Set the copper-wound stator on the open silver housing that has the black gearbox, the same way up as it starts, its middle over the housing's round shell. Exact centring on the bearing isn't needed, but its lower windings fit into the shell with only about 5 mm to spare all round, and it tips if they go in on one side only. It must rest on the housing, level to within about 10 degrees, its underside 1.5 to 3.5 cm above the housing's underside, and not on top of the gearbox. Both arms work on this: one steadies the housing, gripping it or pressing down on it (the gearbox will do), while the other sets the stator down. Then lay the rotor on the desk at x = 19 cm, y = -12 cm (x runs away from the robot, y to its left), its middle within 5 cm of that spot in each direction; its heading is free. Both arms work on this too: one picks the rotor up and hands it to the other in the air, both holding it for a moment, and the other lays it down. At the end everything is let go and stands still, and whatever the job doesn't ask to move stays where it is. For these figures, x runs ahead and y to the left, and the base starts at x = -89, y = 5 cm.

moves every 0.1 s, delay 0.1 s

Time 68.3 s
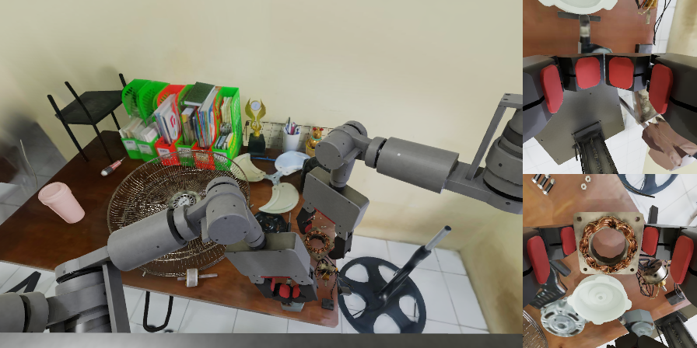C544 R550693364500600500566500425084e591566311 L526690316539592491589460476001e424607295 E500545

L500501500
L500502500
L500503500
L500503500
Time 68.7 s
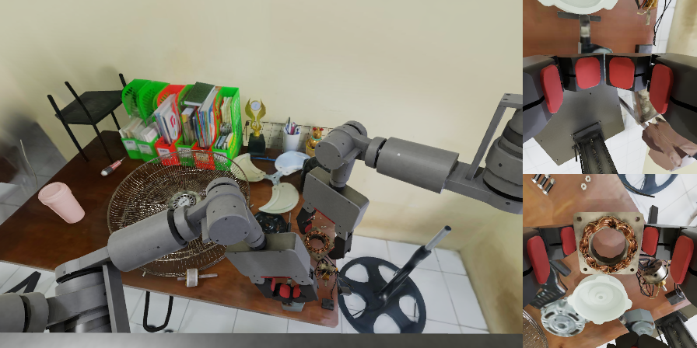C544 R550693364500600500566500424084e591566311 L526691316539592491588460476001e424607295 E500545

L500503500
L499502500
L499501500e503503496
L500501500e503503496
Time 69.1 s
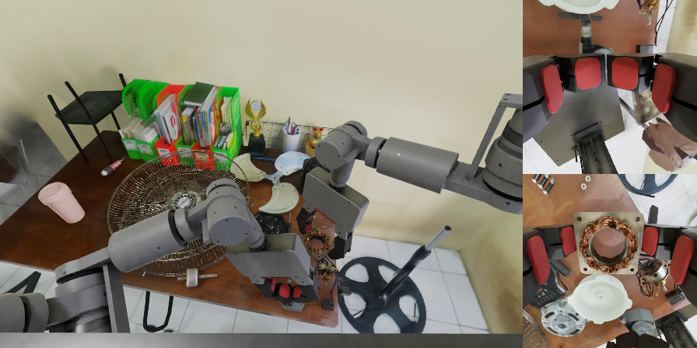C544 R550693364500600500566500424084e591566311 L526691316540591491588460477000e424607295 E500545

hold
hold
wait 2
R502492501
R504484502
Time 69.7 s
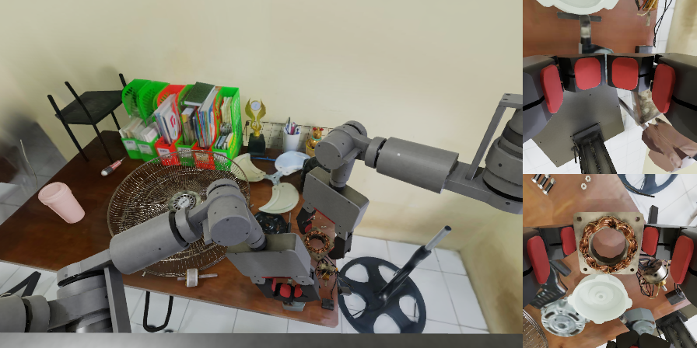C544 R550693364500600500566500425084e591565311 L527691317540591491588459477000e425608294 E500545

R502471502
R501461501
R501475501
R500493501
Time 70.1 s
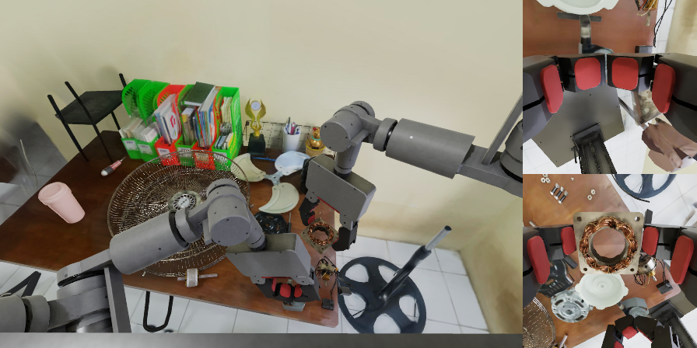C544 R551681365501600501566500425084e593559312 L527691317540591491588459477000e425608294 E500545

hold
hold
hold
hold
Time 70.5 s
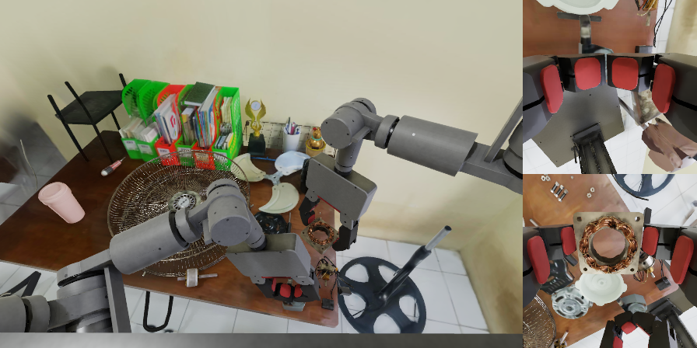C544 R551680364501600500566500424084e593559312 L527691317540591491588459477000e425608294 E500545

R485504488e498505500
R452508465499499501490e490517499
R428505451500499504490e483526497
R437499461501500505490e487521497
R475499486e492509498
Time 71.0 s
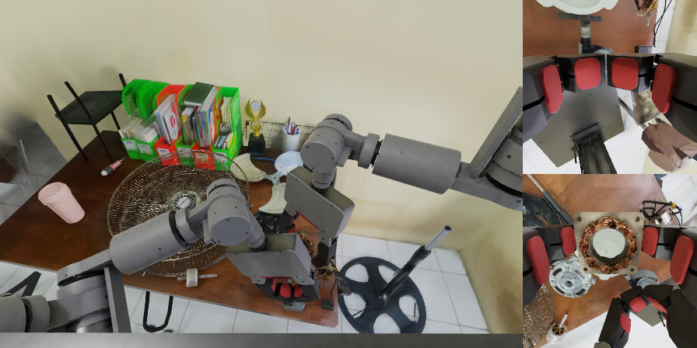C544 R529682350496600500566502425084e590564311 L527691317540591491588459477000e425608294 E500545

R497500500
R502500501
hold
hold
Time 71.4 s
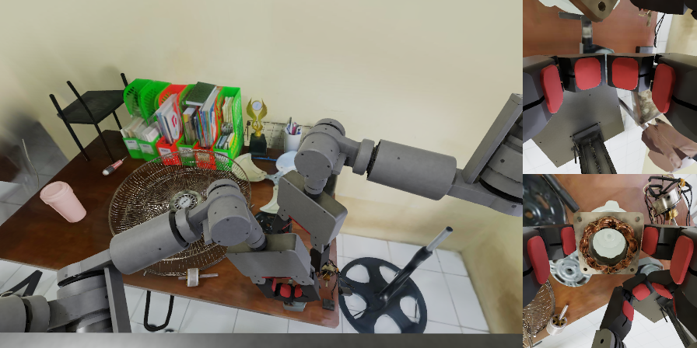C544 R527682348496600500565503424084e589566311 L527691316540591491588459476000e425608294 E500545

hold
L500501500
L500502500
L500502500
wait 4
R500501500
R500502500
R501503501
R501503501
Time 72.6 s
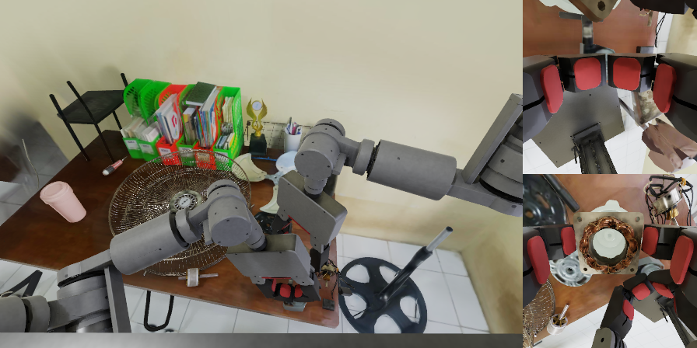C544 R527682348496600500565503424084e589567311 L527692317540591491588459476000e425608294 E500545

R501502500
R501502500
R501503501
R500503501
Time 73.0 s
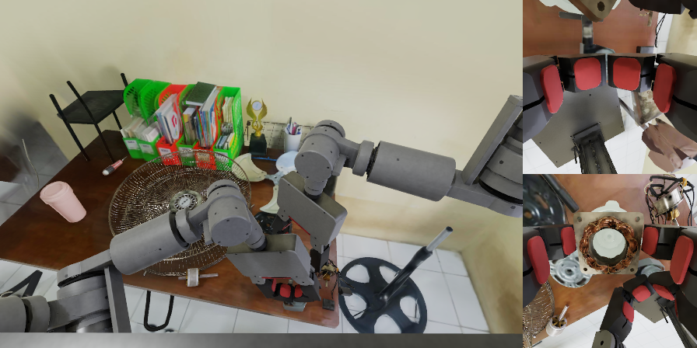C544 R527683348496600500565503424084e589567311 L527692317540591491588459476000e425608294 E500545

R500503501
R501503500
R501503500
R500502500
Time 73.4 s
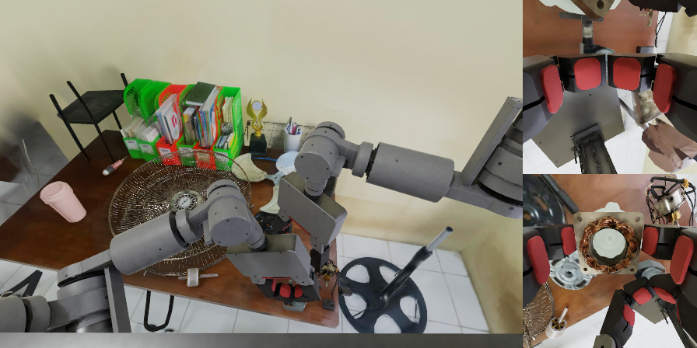C544 R527684349496600500565503424084e589568311 L527692317540591491588459476000e425608294 E500545

R500502500
R500502500
R500503500
R501503500
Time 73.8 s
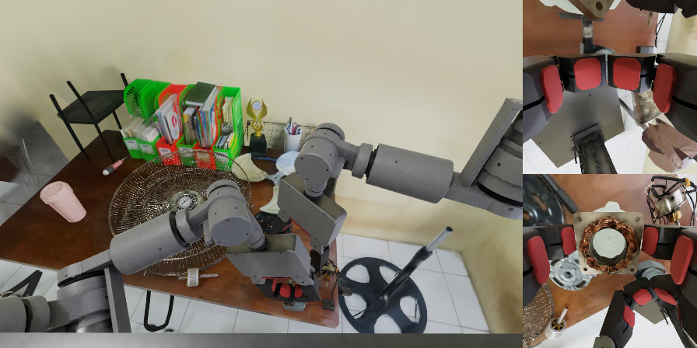C544 R527685349496600500565503424084e589568310 L527692317540591491588459476000e425608294 E500545

R501503500
R500503500e497506499
R500503500e496506499
R500503500
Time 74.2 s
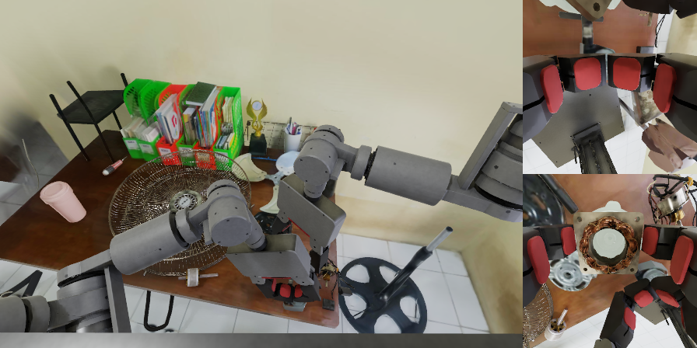C544 R527686349496600500565503424084e588569310 L527692317540591491588459476000e425608294 E500545

R500503500
R500503500
R501503499
R500502499
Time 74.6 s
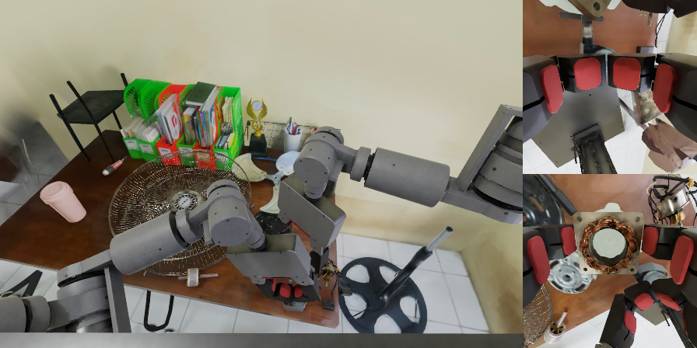C544 R528687349496600500565503424084e588570310 L527692317540591491588459476000e425608294 E500545

R500502500
R500502500
R500503500
R500503500
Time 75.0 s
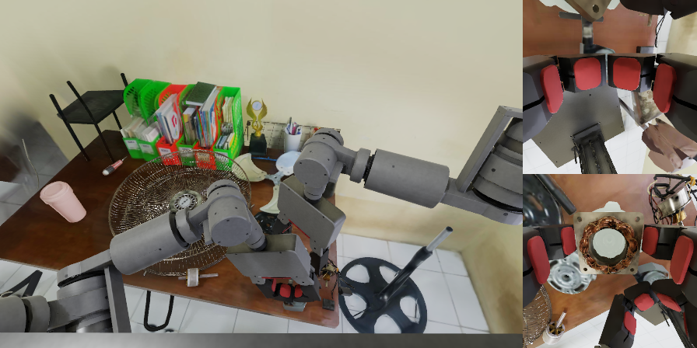C544 R527688349496600500565503424084e588571310 L527692317540591491588459476000e425608294 E500545

R500503500
R500503500
R500503500
R500503500
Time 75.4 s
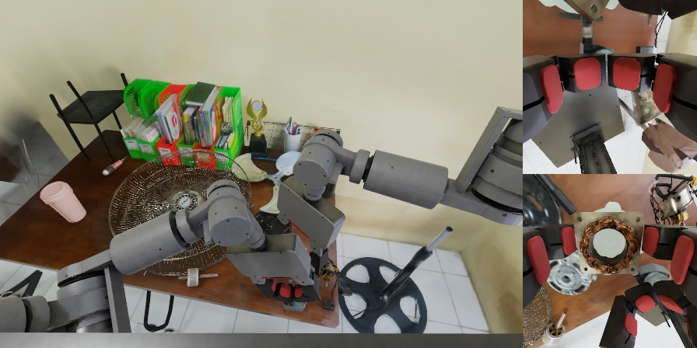C544 R527688349496600501565503424084e588571310 L527692317540591491588459476000e425608294 E500545

R500503500
R500500500
R500500500
hold
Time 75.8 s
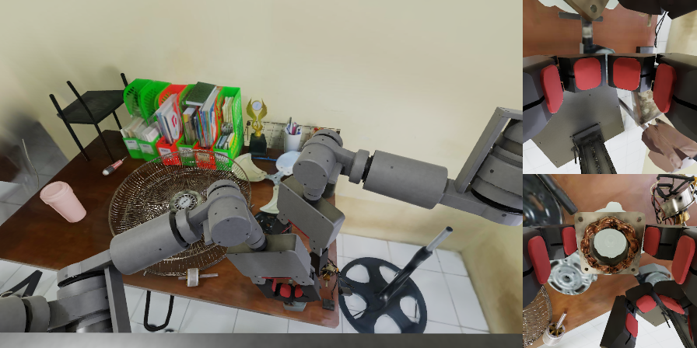C544 R527688349496600501566503425083e588571310 L527692317540591491588459476000e425608294 E500545

hold
R500499500500500500514
R500498500500500500509
R500498500500500500518
R500498500500500500518
R500498499500500500516
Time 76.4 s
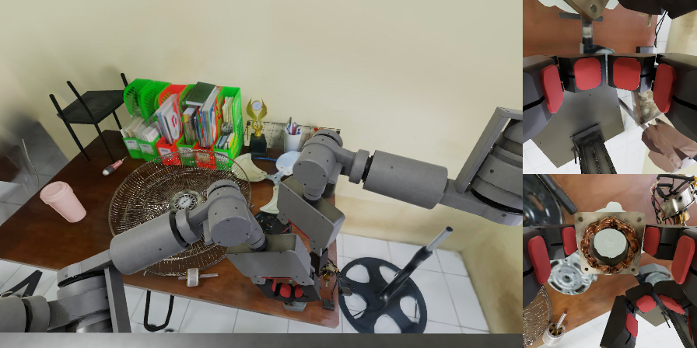C544 R527688350496600501566503425089e588571310 L527692317540591491588459476000e425608294 E500545

R500498500500500500517
R501498500500500500515
R501498499500500500516
R501482499 L500480500
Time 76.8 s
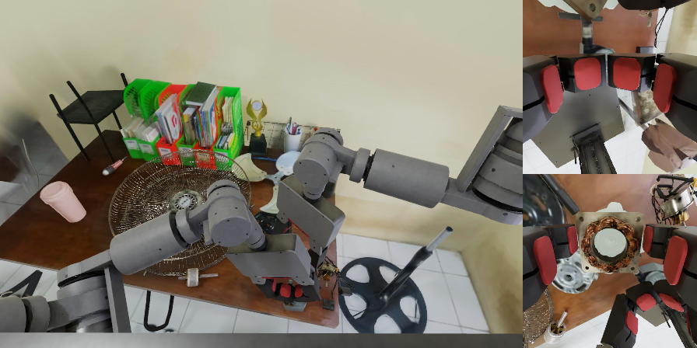C544 R527687350496600501566504425104e588570310 L527692317540591491588459476000e425608294 E500545

R502467500 L500460500
R505468500 L489463498500500500540
R507474499 L479470499500500500540
R507476498 L474474499500500500540
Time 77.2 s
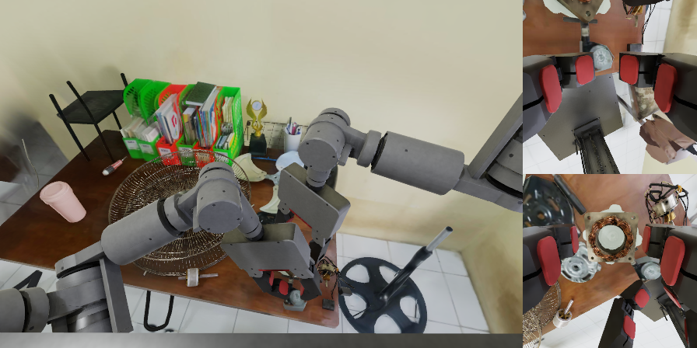C544 R527675350495600502566504425106e590564311 L523679316540591491588460476029e424605297 E500545

R507476498 L474474500500500500540
R504486499 L485486499500500500540e487494508
R501497500 L497497500500500500529e493495506
L500500500500500500515
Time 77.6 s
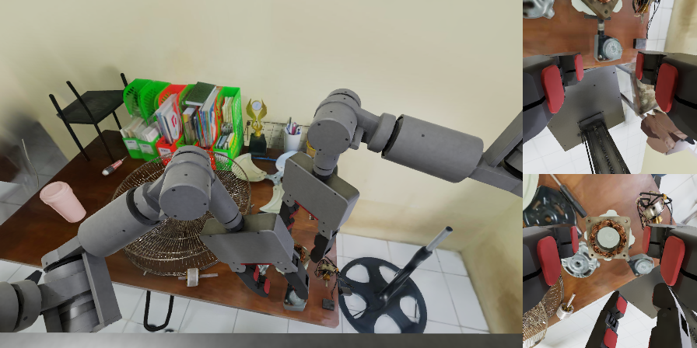C544 R529667350496600502566504425106e593560312 L514672315539592491588460476098e418604299 E500545

hold
hold
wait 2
L491503502500499502500e499500500
L467512506501495509500e496501500
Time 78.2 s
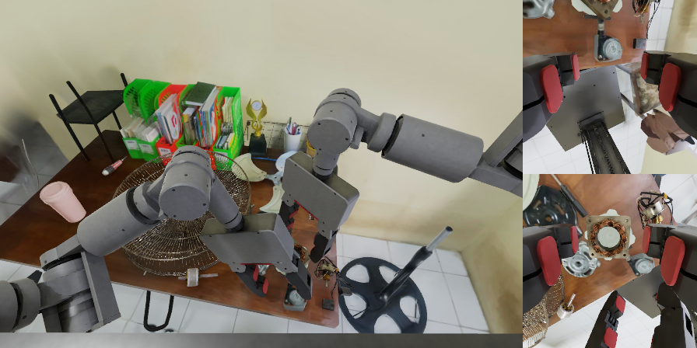C544 R529667350496600502566504425106e593560312 L514672315539592491589460477106e418603300 E500545

L437520512502489517500e493502501
L413521517504484522500e489504500
L399516521506482524500e486505500
L397507521508481523500e486505499
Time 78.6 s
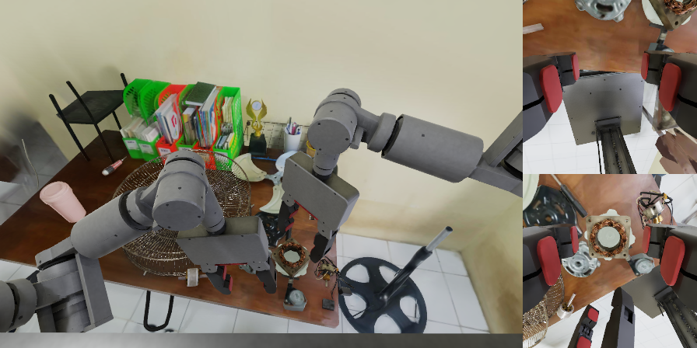C544 R529667350496600502566504425106e593560312 L485679322515599500599485493106e415604300 E500545

L406498519509481520500e487505499
L426494514508484516500e491503499
L455494508505490510500e495502500
L484497503502497504500e498501500
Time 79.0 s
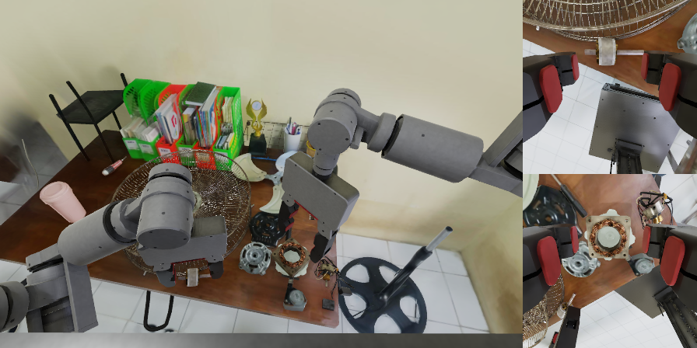C544 R529667350496600502566504425106e593560312 L448679329485598512597512519106e410606300 E500545

L497500500
hold
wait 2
L502503502500500499466
L503506504500500499466
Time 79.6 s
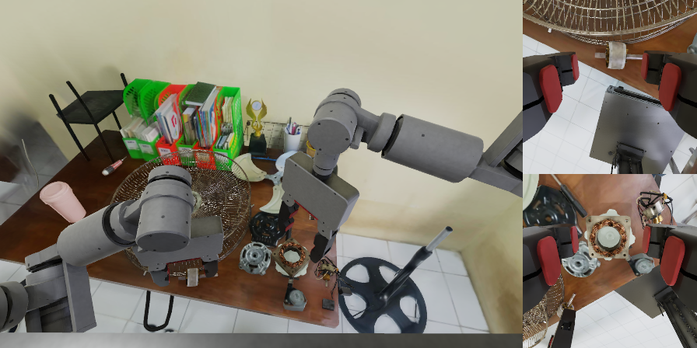C544 R529667350496600502566504425106e593560312 L446679329484598512597514520087e409606300 E500545

L504506504
L503505503500500500508
L503505503
L502505503
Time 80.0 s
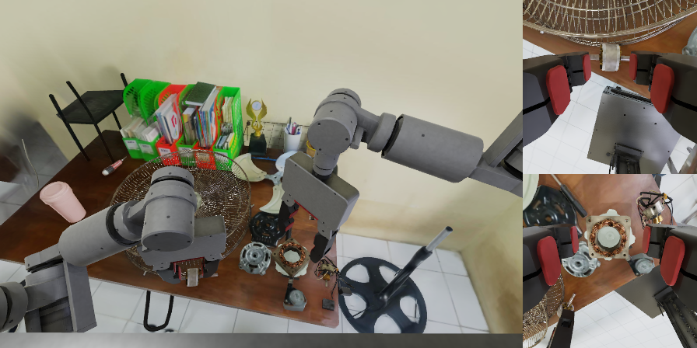C544 R529667350496600502566504425106e593560312 L448681331485598513597513520067e409606300 E500545

L502504502500501500507
L501504501500501500491e503506495
L500504501500500500487e503508494
L500504500500500500507
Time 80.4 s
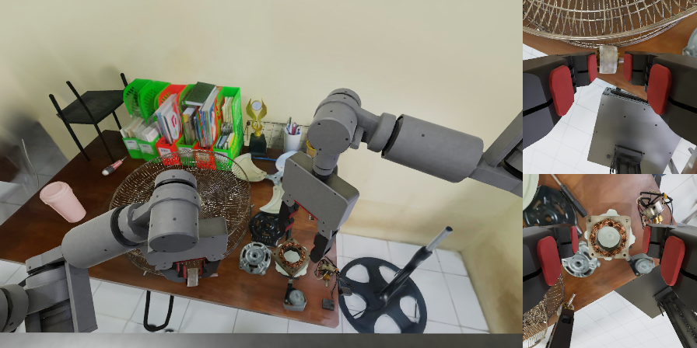C544 R529667350496600502566504425106e593560312 L449683332485598513597512519057e409607299 E500545

L500503501
L499503501
L499503500
L500503500500500500508
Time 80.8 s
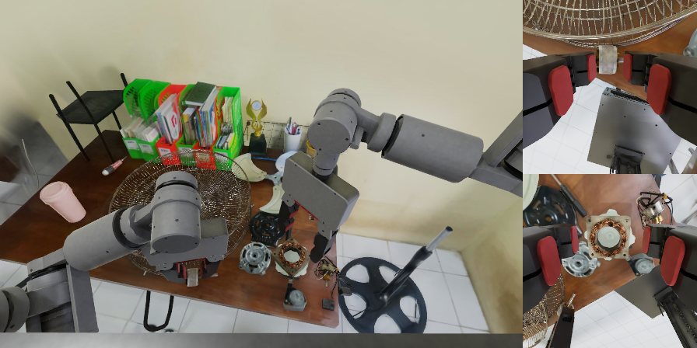C544 R529667350496600502566504425106e593560312 L449684332485598513597512519060e410608298 E500545

L500503501e503506495
L500503501e503507494
L500503500500500500505
L500502500
